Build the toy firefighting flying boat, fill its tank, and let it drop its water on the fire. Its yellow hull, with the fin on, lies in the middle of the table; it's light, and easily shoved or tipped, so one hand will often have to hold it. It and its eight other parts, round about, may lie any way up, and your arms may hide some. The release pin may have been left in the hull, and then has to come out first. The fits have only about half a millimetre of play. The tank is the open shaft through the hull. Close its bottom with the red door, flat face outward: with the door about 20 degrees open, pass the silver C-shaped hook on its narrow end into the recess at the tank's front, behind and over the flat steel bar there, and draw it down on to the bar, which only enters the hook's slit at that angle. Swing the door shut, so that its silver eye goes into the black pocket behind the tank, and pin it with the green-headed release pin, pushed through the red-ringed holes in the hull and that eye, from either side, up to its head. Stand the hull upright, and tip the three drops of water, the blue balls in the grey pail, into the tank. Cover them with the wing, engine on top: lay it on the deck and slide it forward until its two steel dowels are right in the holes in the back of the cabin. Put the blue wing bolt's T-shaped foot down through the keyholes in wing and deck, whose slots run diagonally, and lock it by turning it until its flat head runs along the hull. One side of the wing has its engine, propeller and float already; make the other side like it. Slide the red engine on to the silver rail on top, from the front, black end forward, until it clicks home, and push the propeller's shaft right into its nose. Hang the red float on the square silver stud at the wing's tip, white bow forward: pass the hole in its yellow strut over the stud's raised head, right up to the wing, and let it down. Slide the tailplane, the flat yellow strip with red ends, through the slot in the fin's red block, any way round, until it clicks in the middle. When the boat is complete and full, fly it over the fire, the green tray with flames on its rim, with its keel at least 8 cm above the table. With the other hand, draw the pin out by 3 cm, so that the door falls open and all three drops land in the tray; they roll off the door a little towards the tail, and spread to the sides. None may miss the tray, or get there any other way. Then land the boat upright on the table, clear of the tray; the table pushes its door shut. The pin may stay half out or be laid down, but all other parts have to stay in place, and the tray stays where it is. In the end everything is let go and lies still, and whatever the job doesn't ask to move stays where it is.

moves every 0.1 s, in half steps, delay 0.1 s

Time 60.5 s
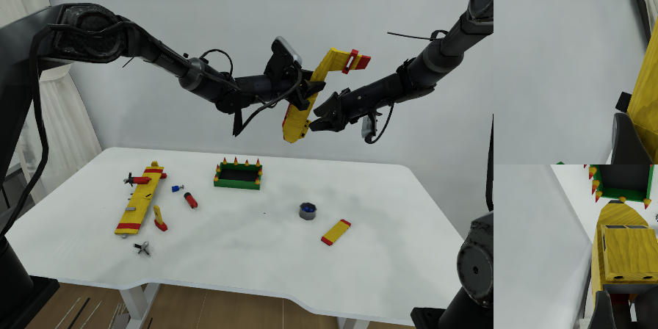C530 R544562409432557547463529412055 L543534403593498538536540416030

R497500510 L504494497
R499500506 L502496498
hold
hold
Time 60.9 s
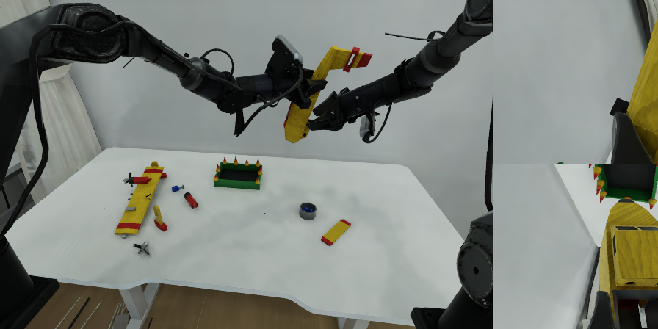C530 R544563411433556548462530413055 L544533403592497538536539415030

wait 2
R487510510498500502500
R478518517
R472522520
R479516513
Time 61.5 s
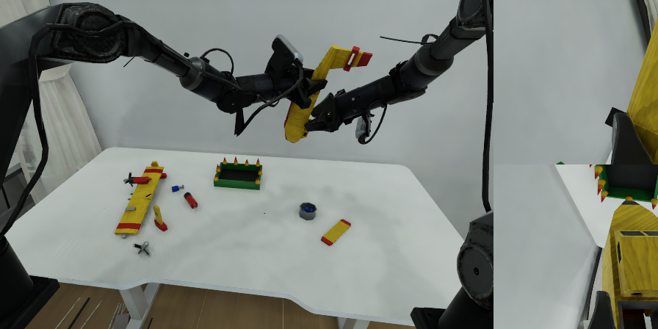C530 R541565413432556548461529412055 L543533403592497538536539415030

R485512512
R487510512
R487510512500500502500
R487508508
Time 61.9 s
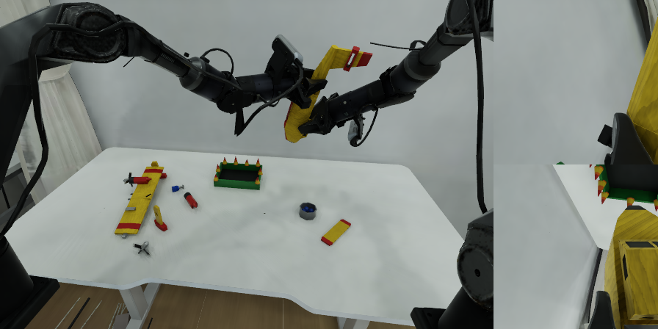C530 R538567415432556548461528412055 L543533403592497538536539415030

R489508508
R489508508
R489508509
R493506507
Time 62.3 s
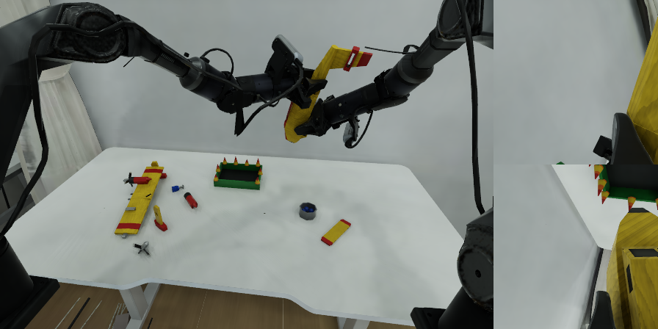C530 R536569416432555548460527412055 L543533403592497538536539415030

R496504503
hold
hold
hold
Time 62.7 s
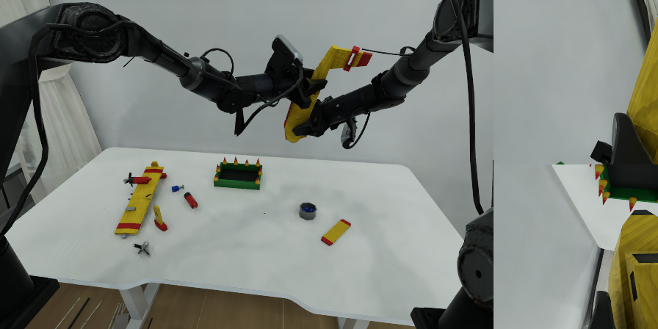C530 R536569416432555548460527412055 L543533403592497538536539415030

hold
R500500500502498498460
R500500500502498500460
R500500500500498500460
R500500500500498500460
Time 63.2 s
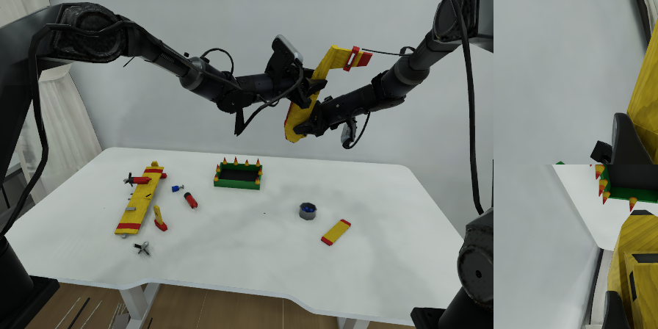C530 R536569417432555548461528412044 L543533403592497538536539415030

R500500500500500500460
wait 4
L500502500500500500514
L500500500500500500511
L500500500500500500509
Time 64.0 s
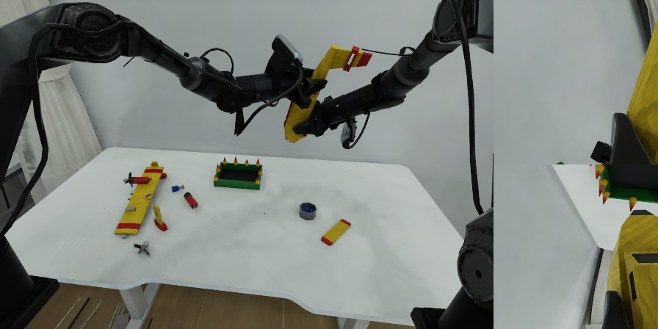C530 R536570417432556548461527412044 L543531403592495538537539416041

R500494500 L502514502
R498490498 L501524504497498504500
R498490498 L501524504497498504500
R498492500 L490524501
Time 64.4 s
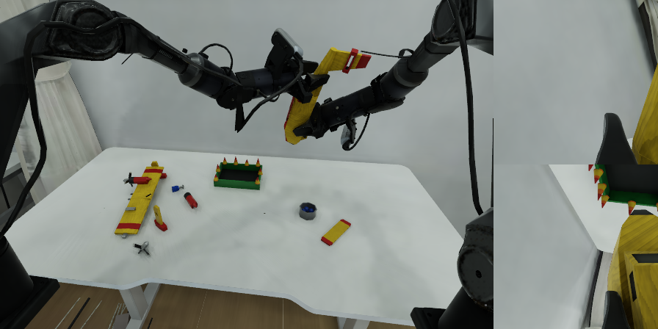C530 R536571417432556548461527412044 L543529403592494538537540416041

R500492500 L480524499
R500492498 L469522494
R498492500 L465512492
R498494500 L467504492
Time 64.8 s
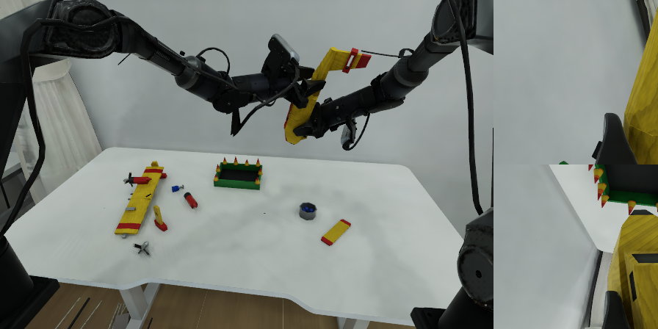C530 R536570416432556548461527412044 L540532402592497538537539415041

L473502493
L477504493
L483504496
L483504496
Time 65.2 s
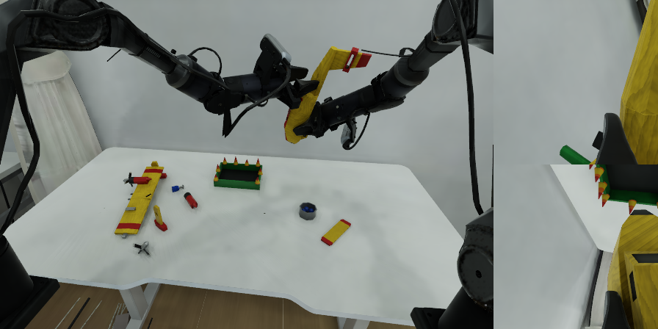C530 R536570416432556548461528412044 L537532400592496538537539416041

L481506494
L479506493
L483506496
L488504500
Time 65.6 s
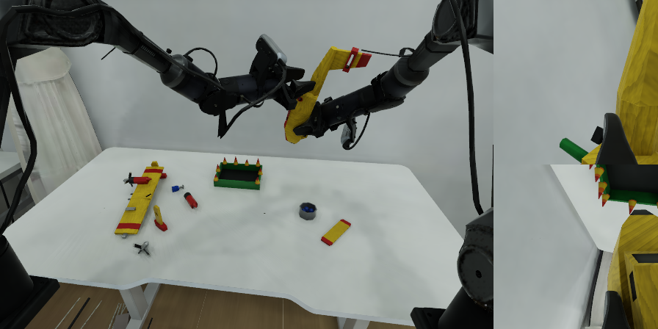C530 R536570416432556548461528412044 L535532399592496538537539415041

L492504501
L494504501
L494504499
L494504499
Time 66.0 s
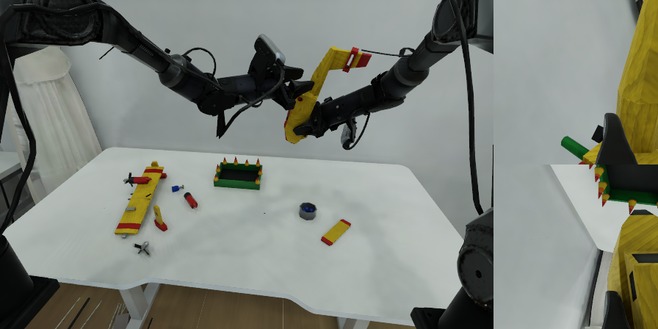C530 R536570416432556548461528412044 L535532399592496538537539416041

L494504501
hold
hold
hold
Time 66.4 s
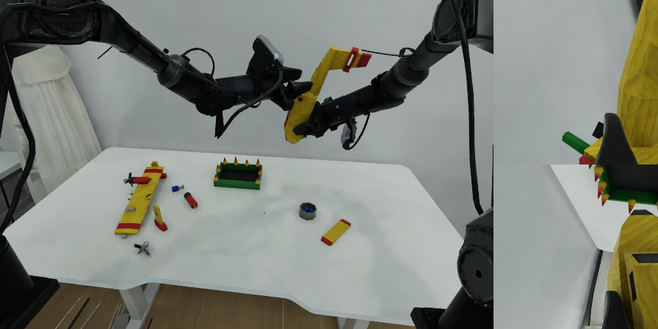C530 R536570416432556548461527412044 L534533400592496539537539416041

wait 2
R501502492499498496490 L492492501
R500504486499496492490 L484488502502502498500
R502510471500492482490 L468476504501504492500
R503516459499488476490 L458468505503506490500
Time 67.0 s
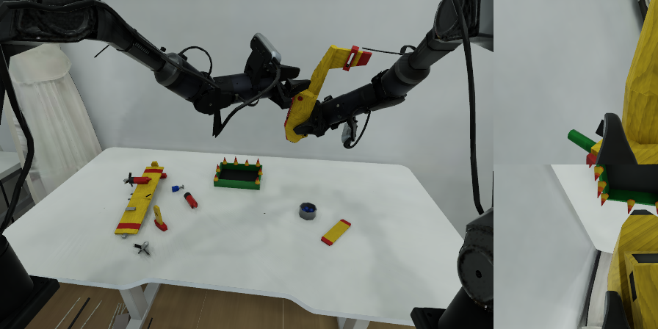C530 R536569415433557547464530412044 L531531400592494539538539416041

R505522449500486470490 L460470503503506490500
R511524446502486466490 L464472501503506492500
R515522448503486463490 L479484497501504496500
R518520449505486463490 L491494495
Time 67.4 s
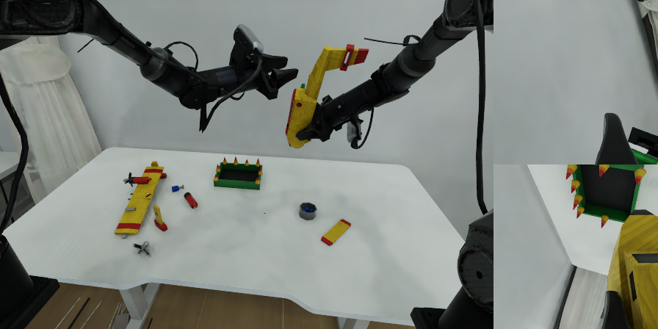C530 R536570406438567541478535409044 L525525402592488537539538416041

R516522454507484463490 L499500496
R514522456508484465490 L501502496
R503530463510482466490 L502504498
R492534471512480466490 L502504498
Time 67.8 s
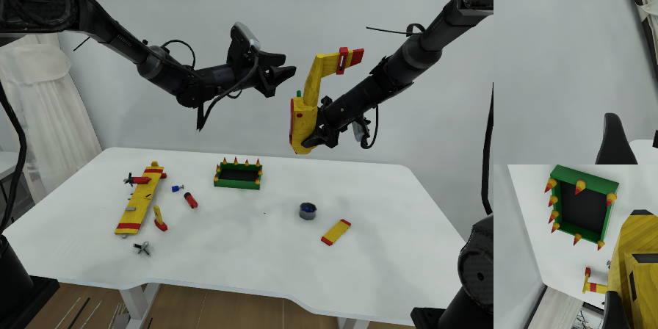C530 R538571399447576538494541409044 L524525401592488537538538416041

R481542478514480468490 L500504498
R473546481514478470490
R472546484516478470490
R472544484516478470490
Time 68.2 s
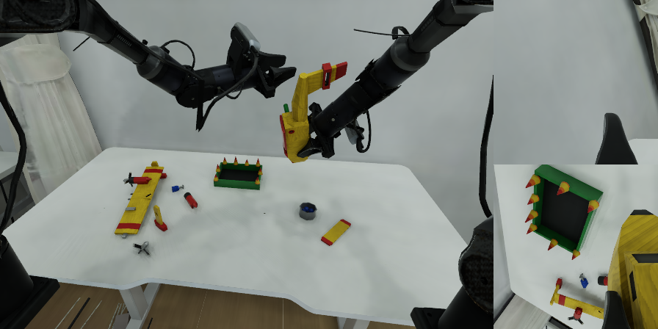C530 R532576395453580537512547413044 L524525401593489536538538416041

R476544483516478470490
R478544483516478470490
R480544482518478469490
R481544480518478469490
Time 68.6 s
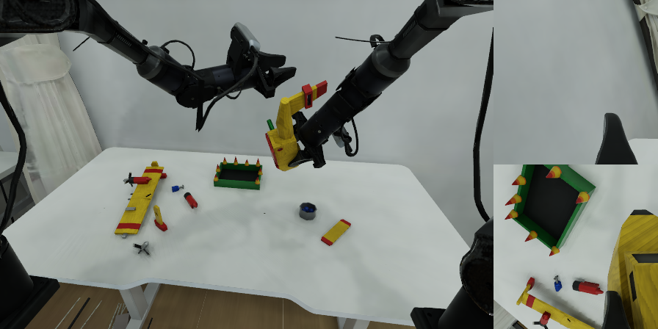C530 R526581392458583538531552420044 L524525401593489536538538416041

R483542480516478470490
R483540480516478472490
R485538480516478472490
R487540479516478470490
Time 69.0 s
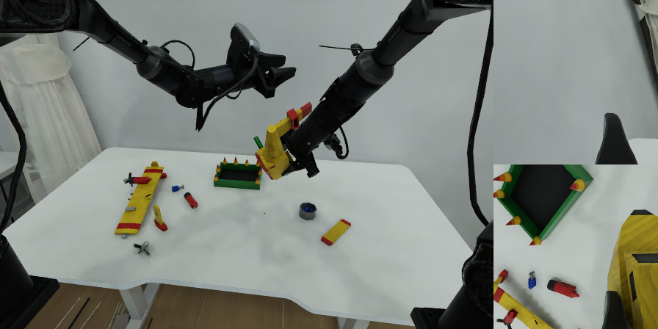C530 R521584388464584540549554431044 L524525401593489536538538416041

R489538479516480470490
R489536479516478472490
R491534477518476469490
R493534479518476469490
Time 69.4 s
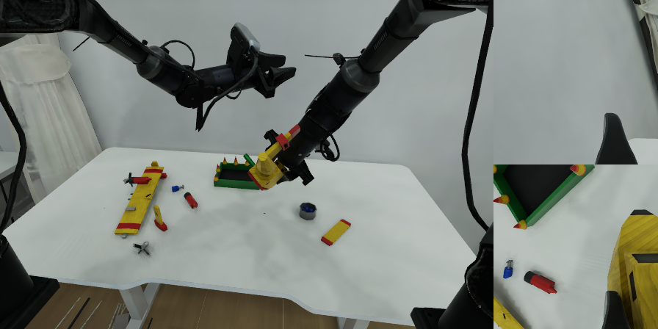C530 R517587384469585542564552443044 L524525401593489536538538416041

R493532479518478471490
R495530478518476471490
R495526480520476469490
R497526480520474469490
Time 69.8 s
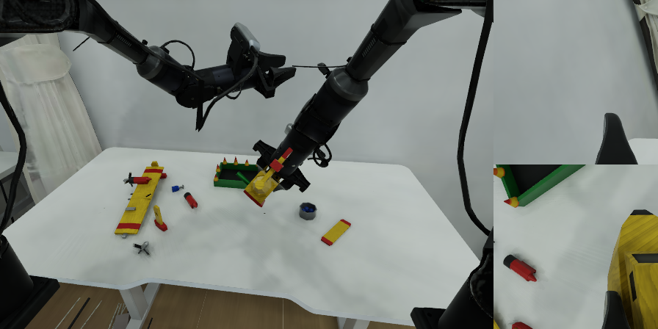C530 R513590380473585545576548457044 L524525401593489536538538416041

R497524480520474469490
R499522480520476471490
R499520480520478471490
R499518480520478471490
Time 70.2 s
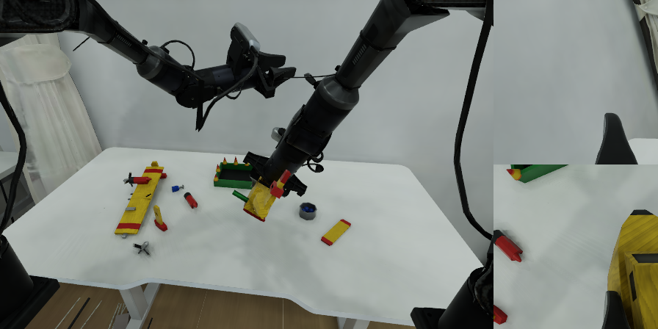C530 R510591376476583549587541474044 L524525401593489536538538416041

R500516482522474471490
R502514482522476471490
R502516486523476473490
R499516490524474471490
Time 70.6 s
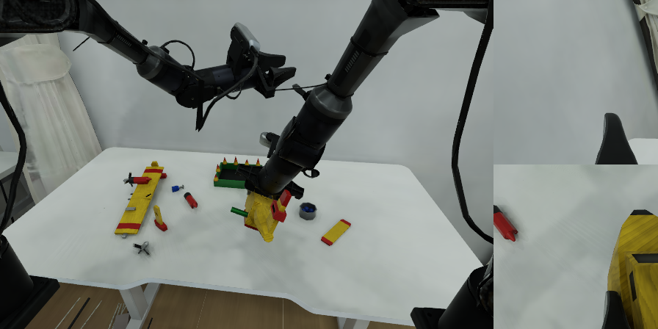C530 R508592372478581554594532490044 L524525401593489536538538416041

R492522501525474473490
R485528512527472472490
R478532519527472474490
R469534526529470478490
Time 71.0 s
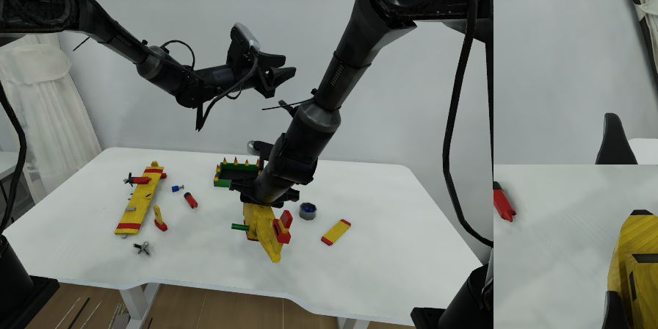C530 R505596372479579558598521506044 L524525401593489536538538416041

R461532529530468482490
R457532528530468484490
R452532520528468486490
R447534515529466490490
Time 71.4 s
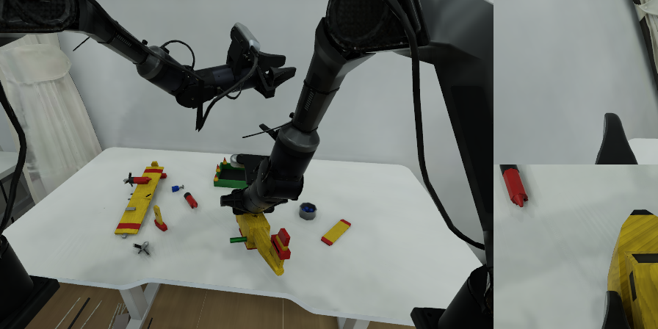C530 R498602374475574562596511525044 L524525401593489536538538416041

R447534511527466492490
R448532507526470495490
R463520507522478497490
R471518506518484500490
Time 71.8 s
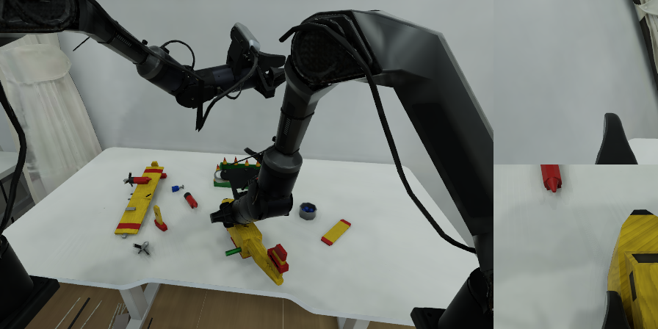C530 R490609374468570564591504541044 L524525401593489536538538416041

R476516505516486500490
R482514504514490500490
R487512506512492500490
R491512507510494501490
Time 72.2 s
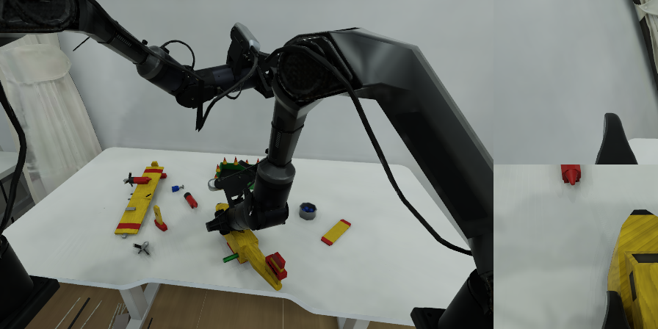C530 R488612374466569564589502545044 L524525401593489536538538416041

R493512507510496503490
R495512507510496503490
R497512508510498503490
R497508508508498503490
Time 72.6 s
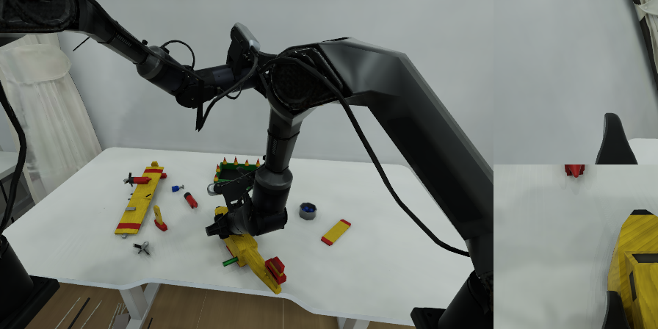C530 R488615374465569564589502546044 L524525401593489536538538416041

R497504508508498503490
R497504506508498503490
R499502506508496501490
R501502506508496501490
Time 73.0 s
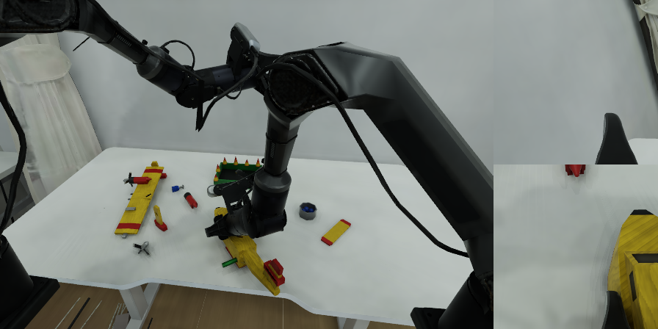C530 R487616375465568565589503546044 L524525401593489536538538416041

R501502504508496501490
R500502502508498501490
R500502502508498501490
hold
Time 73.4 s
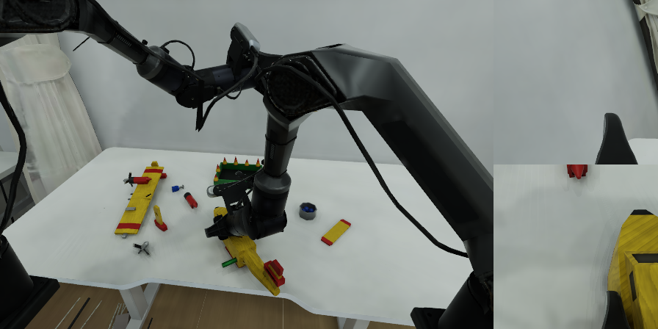C530 R487616375464566566589502546044 L524525401593489536538538416041

hold
hold
hold
hold
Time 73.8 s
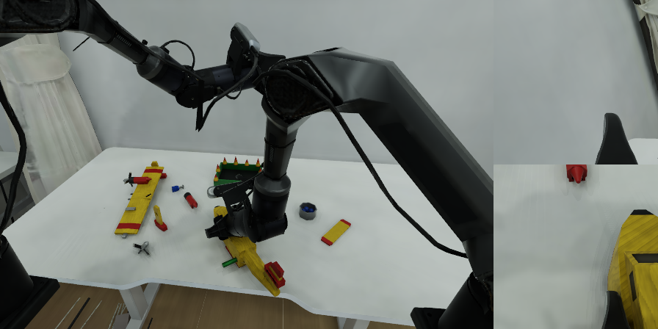C530 R487616375464565567588501547044 L524525401593489536538538416041

hold
hold
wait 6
R500500500498500498514
R500500500498500498512
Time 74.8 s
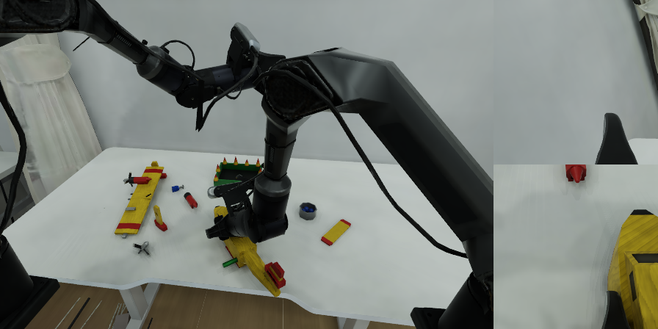C530 R487616375464565567588501547044 L524525401593489536538538416041

R500502500498500498510
hold
hold
hold
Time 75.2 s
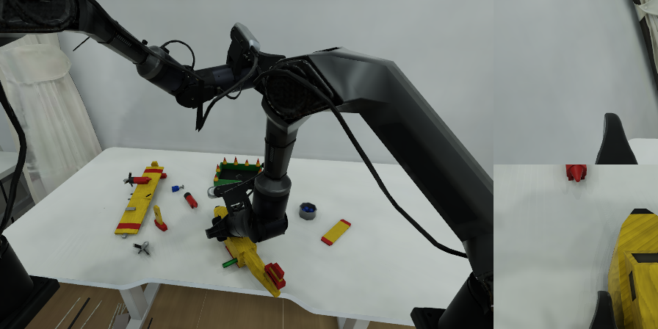C530 R487616375464566566588501547054 L524525401593489536538538416041

R503494496
R505486491502502502500
R513476478
R522470465
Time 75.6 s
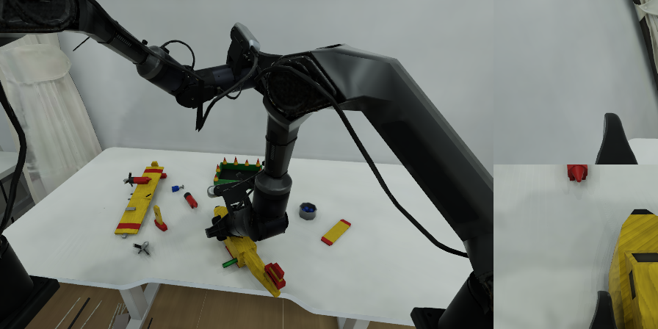C530 R487614373464566566588501547054 L524525401593489536538538416041

R535460459500502500500
R543452458500506500500
R558450464498510500500
R569450471498512500500
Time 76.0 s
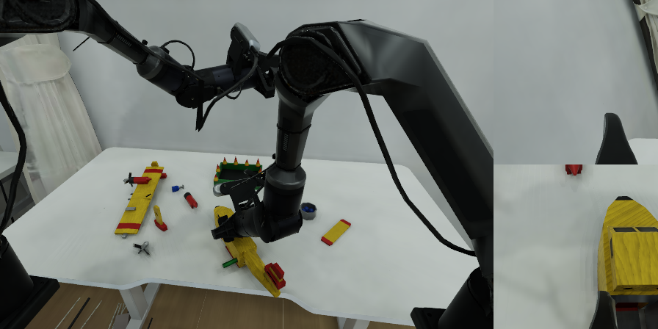C530 R494607367465567566589501546054 L524525401593489536538538416041

R576468492498514500508
R576484510496516499508
R577502534496520499505
R574514545494520497500
